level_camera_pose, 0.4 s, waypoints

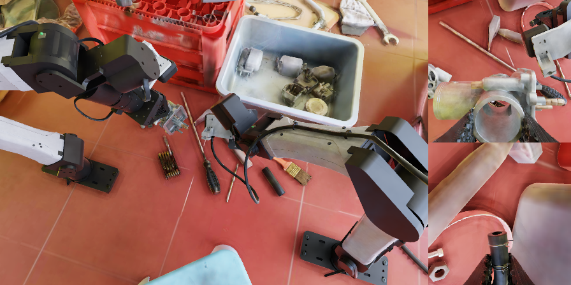R 76 677 363, 0 79 61, 7 -61 79, 14. L -114 508 310, 39 87 29, 76 -13 -63, 33. Camera 728, 1 91 41, 100 -1 0
R519669341500579561507439579014 L472627328539587529576487437033

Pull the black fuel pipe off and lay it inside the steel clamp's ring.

R522671339504580560503440580000 L472624332541582540580488442000
